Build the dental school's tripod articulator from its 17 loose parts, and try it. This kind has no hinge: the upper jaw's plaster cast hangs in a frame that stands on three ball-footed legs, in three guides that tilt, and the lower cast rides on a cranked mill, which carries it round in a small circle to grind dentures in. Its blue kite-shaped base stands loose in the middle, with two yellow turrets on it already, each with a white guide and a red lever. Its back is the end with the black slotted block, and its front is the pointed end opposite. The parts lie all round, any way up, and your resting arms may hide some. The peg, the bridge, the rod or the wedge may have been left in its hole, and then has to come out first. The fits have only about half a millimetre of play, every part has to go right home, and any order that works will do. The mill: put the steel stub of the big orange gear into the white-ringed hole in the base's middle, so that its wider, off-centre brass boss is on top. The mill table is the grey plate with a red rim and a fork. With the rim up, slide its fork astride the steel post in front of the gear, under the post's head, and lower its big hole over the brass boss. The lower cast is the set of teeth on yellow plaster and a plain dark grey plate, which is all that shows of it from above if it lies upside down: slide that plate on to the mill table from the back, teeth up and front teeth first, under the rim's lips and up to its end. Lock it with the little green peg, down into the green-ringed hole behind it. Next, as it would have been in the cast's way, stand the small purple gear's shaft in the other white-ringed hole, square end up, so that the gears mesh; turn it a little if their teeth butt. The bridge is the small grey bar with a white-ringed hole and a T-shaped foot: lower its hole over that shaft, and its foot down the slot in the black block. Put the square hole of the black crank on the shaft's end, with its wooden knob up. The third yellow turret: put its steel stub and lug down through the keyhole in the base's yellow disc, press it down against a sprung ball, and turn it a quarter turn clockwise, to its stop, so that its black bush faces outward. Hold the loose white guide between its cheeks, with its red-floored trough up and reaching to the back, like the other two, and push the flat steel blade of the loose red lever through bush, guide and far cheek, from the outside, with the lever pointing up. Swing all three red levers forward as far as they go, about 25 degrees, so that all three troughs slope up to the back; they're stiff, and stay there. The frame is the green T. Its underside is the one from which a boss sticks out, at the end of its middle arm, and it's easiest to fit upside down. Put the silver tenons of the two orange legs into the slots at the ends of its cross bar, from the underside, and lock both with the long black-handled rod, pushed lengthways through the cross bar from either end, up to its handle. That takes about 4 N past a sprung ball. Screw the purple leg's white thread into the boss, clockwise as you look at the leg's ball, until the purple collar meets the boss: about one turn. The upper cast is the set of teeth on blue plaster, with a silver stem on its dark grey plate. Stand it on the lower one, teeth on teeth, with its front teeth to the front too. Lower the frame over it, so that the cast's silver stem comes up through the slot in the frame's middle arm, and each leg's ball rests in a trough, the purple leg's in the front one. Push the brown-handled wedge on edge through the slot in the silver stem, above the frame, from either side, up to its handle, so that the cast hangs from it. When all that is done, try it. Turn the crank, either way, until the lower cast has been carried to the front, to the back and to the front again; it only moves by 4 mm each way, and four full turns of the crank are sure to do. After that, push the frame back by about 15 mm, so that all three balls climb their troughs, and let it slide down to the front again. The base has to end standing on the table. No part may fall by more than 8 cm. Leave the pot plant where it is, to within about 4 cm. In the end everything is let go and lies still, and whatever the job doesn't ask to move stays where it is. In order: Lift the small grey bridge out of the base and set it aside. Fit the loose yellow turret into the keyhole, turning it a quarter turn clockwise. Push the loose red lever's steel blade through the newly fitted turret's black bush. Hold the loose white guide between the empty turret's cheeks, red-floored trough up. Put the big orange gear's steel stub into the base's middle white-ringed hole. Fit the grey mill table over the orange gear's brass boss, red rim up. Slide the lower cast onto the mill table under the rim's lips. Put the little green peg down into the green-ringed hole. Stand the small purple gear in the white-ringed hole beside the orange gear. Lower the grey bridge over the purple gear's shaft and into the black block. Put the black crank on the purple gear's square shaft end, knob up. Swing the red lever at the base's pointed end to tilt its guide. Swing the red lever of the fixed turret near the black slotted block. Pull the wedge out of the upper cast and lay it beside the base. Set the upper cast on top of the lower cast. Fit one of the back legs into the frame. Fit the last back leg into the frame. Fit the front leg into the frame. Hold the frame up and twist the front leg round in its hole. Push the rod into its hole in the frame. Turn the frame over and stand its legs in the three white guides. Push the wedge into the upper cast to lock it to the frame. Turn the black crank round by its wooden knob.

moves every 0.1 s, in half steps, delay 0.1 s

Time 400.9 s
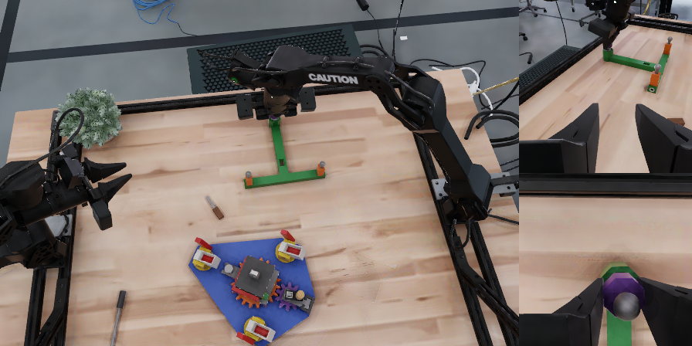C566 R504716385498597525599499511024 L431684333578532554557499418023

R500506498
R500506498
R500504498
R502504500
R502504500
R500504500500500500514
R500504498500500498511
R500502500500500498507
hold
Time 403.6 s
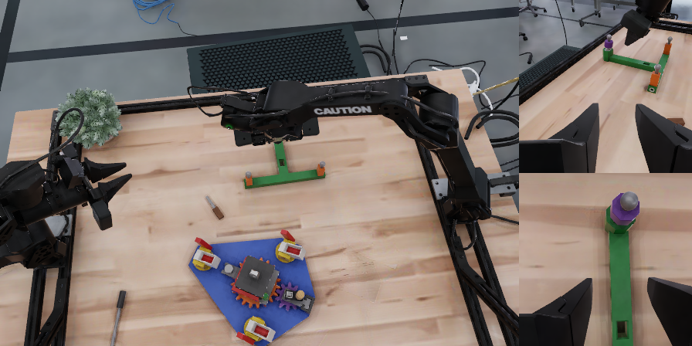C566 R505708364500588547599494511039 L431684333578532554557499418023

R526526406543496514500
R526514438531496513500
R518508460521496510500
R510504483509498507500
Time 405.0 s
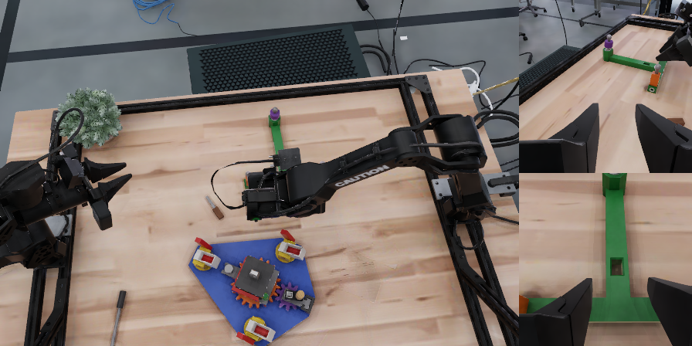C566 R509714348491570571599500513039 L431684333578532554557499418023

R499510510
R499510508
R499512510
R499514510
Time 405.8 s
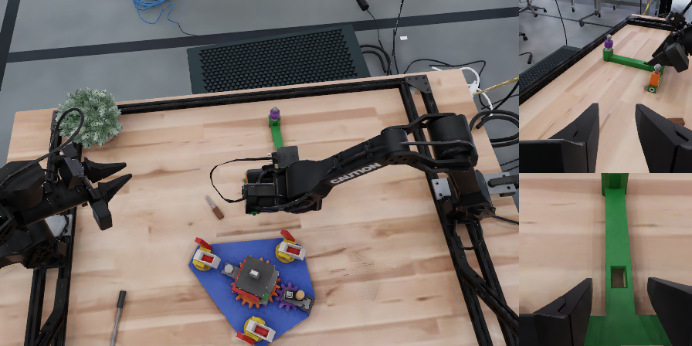C566 R509718352490569572599501513039 L431684333578532554557499418023

R501506506
R500506504
R500508504
R499508506
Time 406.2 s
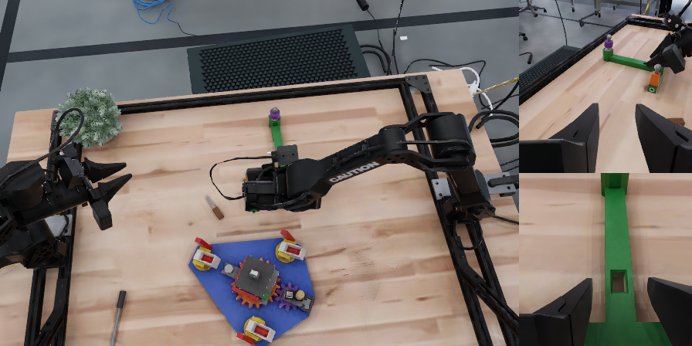C566 R509719354490569572599501513039 L431684333578532554557499418023

R501508508500502500500
R501510508
R499508506
R499510506
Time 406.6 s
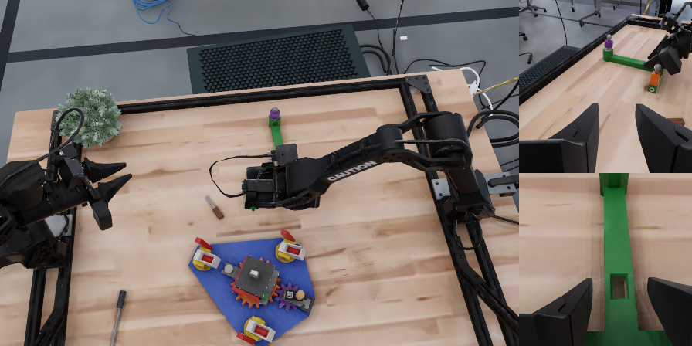C566 R509721355491569572599501512039 L431684333578532554557499418023

R499508508
R499506506
R502502502500500500472
R502502500500500500472
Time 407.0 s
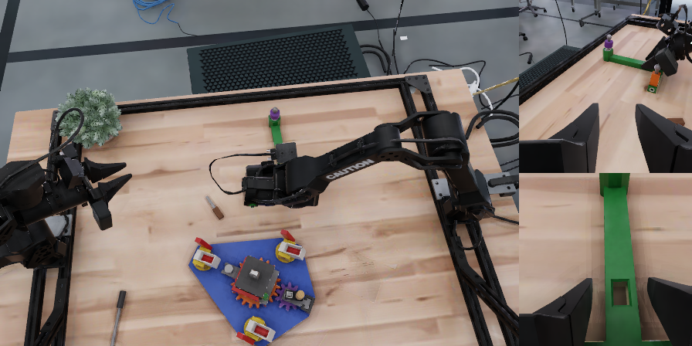C566 R509722356491569572599501512035 L431684333578532554557499418023

R502504500500500498482
R500502500500500498490
R500500500500500500490
R500502500500500500490
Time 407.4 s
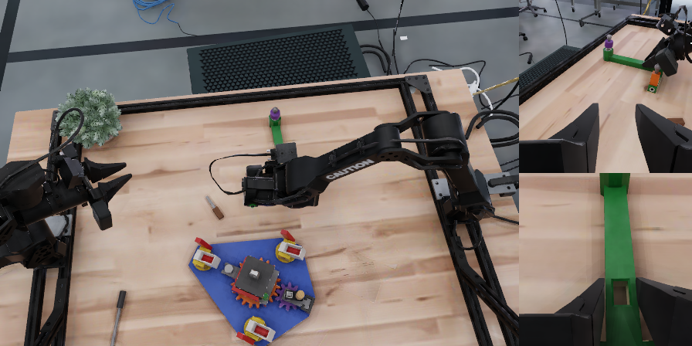C566 R509722356491569572599500512022 L431684333578532554557499418023

hold
hold
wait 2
R500492500
R500484498
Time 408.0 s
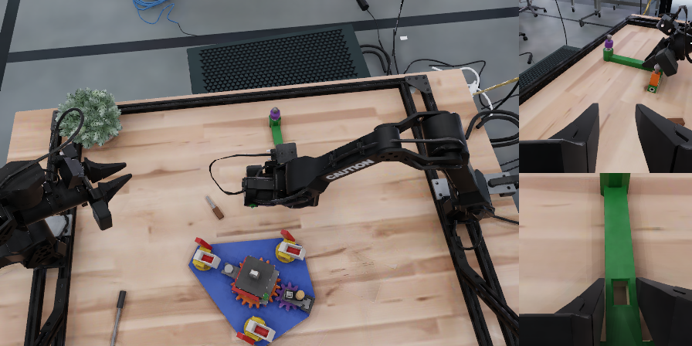C566 R509722356491569572599500512022 L431684333578532554557499418023

R498474500496494498490
R498468502492486495490
R492474501484466494490
R490482499479452492490
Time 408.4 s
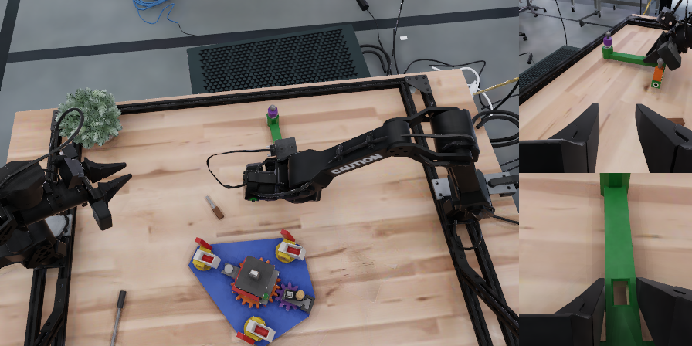C566 R508718356488572568598498519022 L431684333578532554557499418023

R478482496482428494490
R470480495490412501490
R471484493503410508490
R475486493511418513490
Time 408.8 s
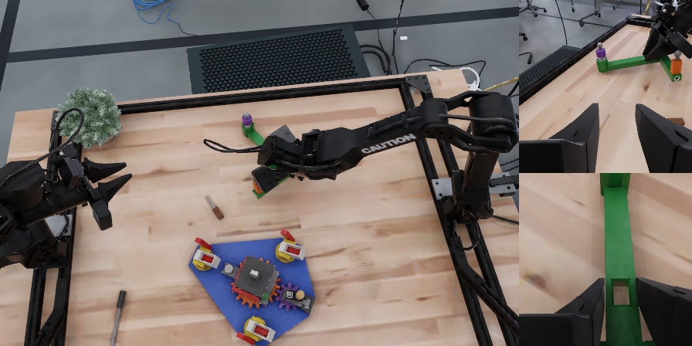C566 R504715355461580546576500565022 L431684333578532554557499418023

R482504494515440512490
R488520497513458509490
R494528497507480507490
R498532500504494504490
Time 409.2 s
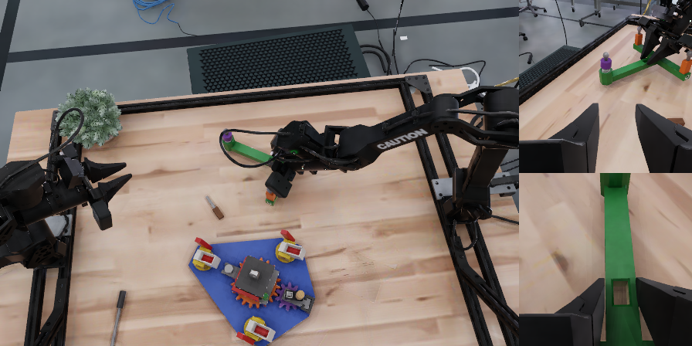C566 R501717353440573532546499589022 L431684333578532554557499418023

R498518500
R500504500
hold
hold
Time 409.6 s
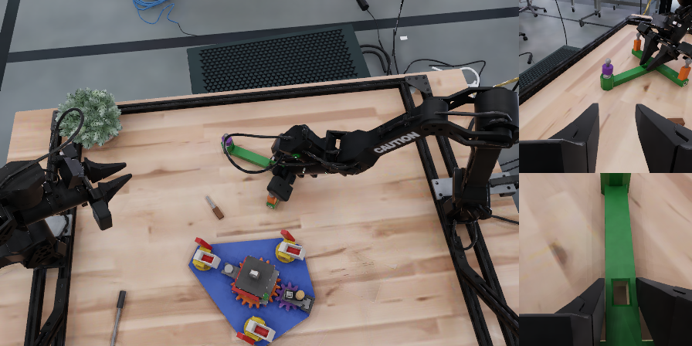C566 R501721353438572531544499590022 L431684333578532554557499418023

hold
R500502502
R498506502
R500508500
R500510500
R500510500
R500510500
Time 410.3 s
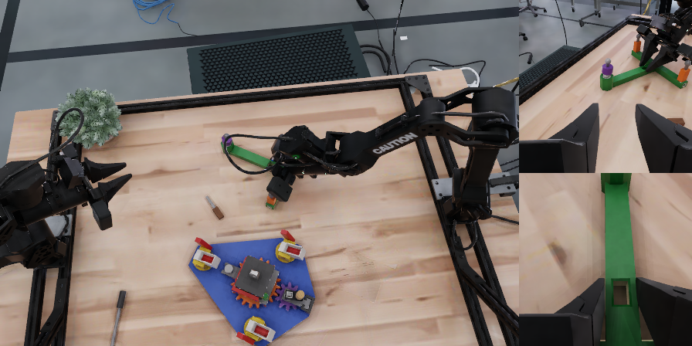C566 R501721353438572531544499590022 L431684333578532554557499418023

R502510500
R500500500
R500500500500500500490
hold
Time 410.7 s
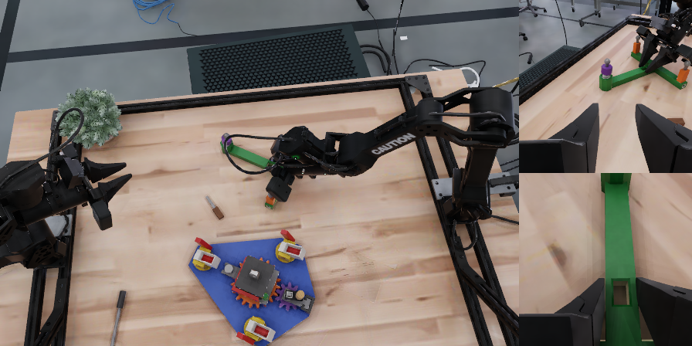C566 R500722353437571531545500590022 L431684333578532554557499418023

R502504500
hold
L502494500488496499519
L502484500478492496519
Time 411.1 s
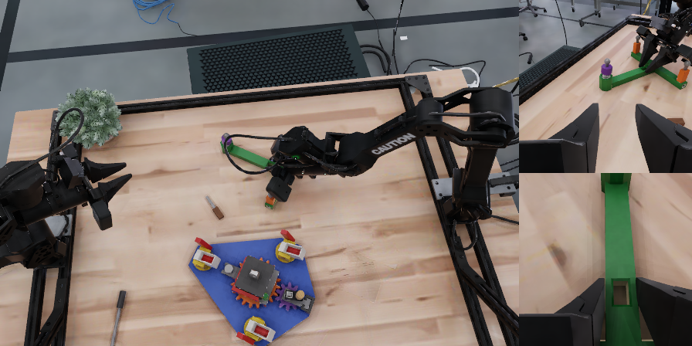C566 R500722353437571531545500590022 L431684333578532553557499418026

L504468504461484492512
L507456507445478490500
L519446514427466489500
L528444519417458488500
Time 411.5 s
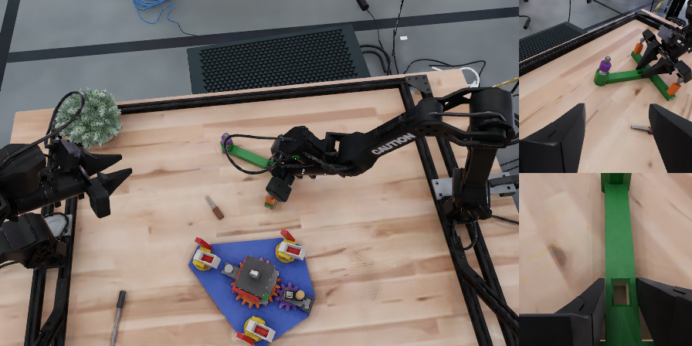C566 R500722353437571531545500589022 L432677334573544551566472430041

L541448528417450488500
L549454535419446490500
L558468540420440492500
L562478546422436496500
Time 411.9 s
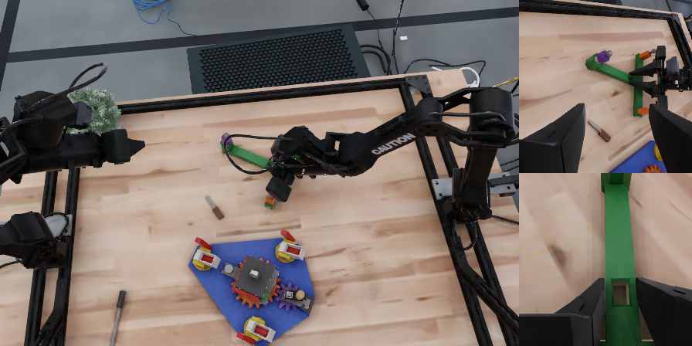C566 R500722353437571531545500590022 L440668340560567542578440484041

L569492549428430499500
L571502551434428501500
L573524550437424504500
L573534552441420506500
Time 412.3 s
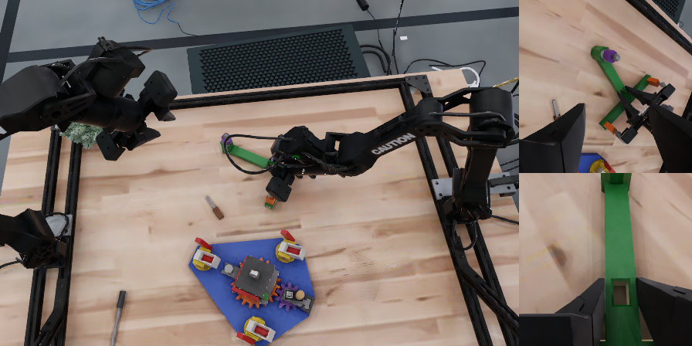C566 R500722353437571531545500590022 L454668351542586530569448551041

L571554549447416509500
L567566549450414513500
L560584544456414518500
L554594540460412520500
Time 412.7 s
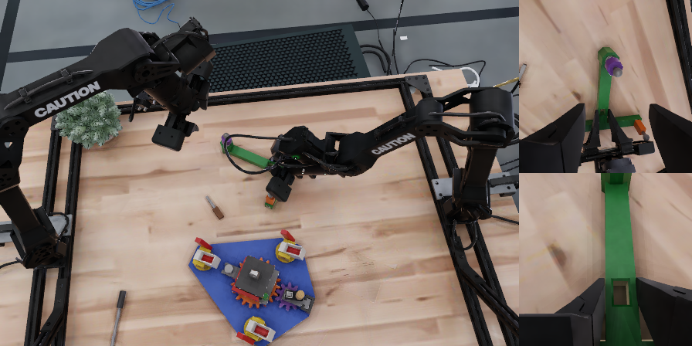C566 R500722353437571531545500590022 L468680361521597515528479594041

L541594530470422519500
L530586521478430518500
L519562512486452515500
L509544507491468511500
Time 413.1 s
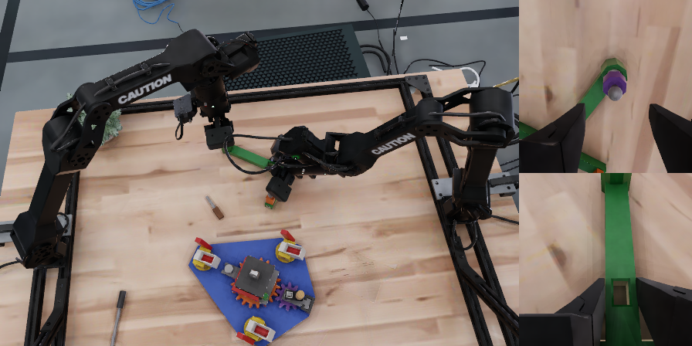C566 R500722353437571531545500590022 L475698366503600502478498597041

L504520504495486506500
L500506502
hold
hold
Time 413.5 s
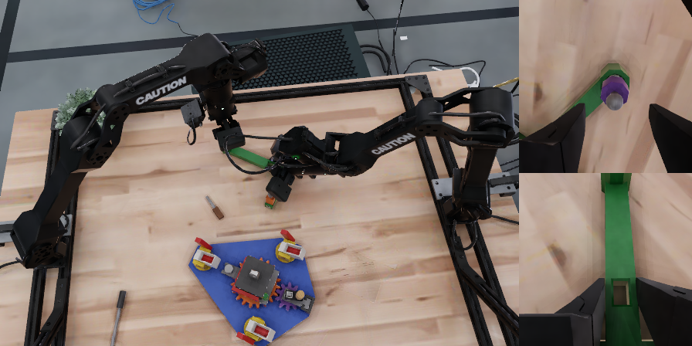C566 R500722353437571531545500590022 L476703367499600499468500595041

hold
L500506500502504500500
L502514500502508502500
L504526500502514504500
L504532502501514506500
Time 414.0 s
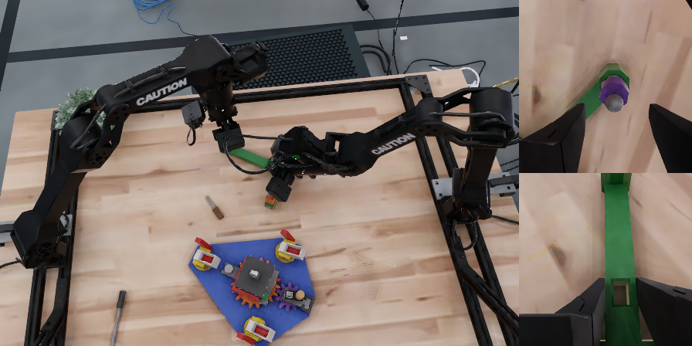C566 R500722353437571531545500590022 L476704367498600500471499596041

L502528500501512506500
L502522502502508502500
L502518500502506502500
L500518500502506502500
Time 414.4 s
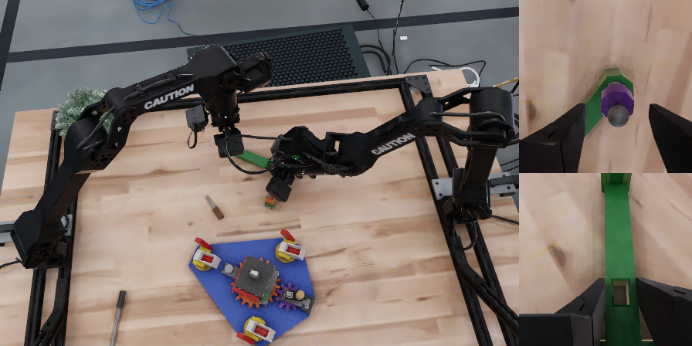C566 R500722353437571531545500590022 L476709367495600501479498598041

L500512500
L500512500500504502500
L502508500
L500508502
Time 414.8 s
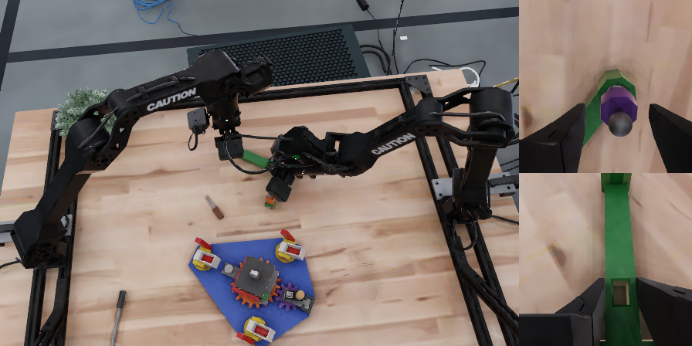C566 R500722353437571531545500590022 L476712367494600502482497598041

L498510500
L500510502
L502506500500502500472
L500500500500502500472
